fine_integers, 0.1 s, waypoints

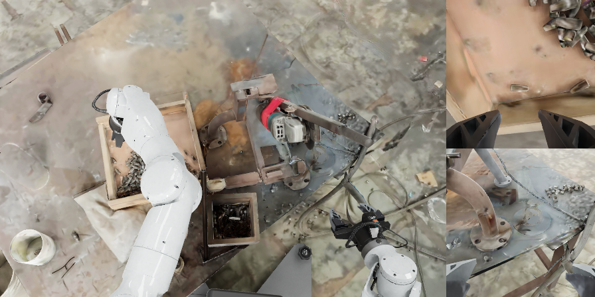R 350 -297 166, 77 25 -59, 28 -96 -4, 79. L 545 419 95, 6 35 -93, -99 -7 -9, 31. Camera 64 46 1267, 37 2 -93, 11 -99 2
35011,-29650,16619,-26433,-3516,-13360,7880,54492,41875,9518,-20829,19048,2810,3123

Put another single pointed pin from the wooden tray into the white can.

35011,-29650,16619,-26433,-3516,-13360,7880,55055,44148,3118,-20799,19135,2781,3174
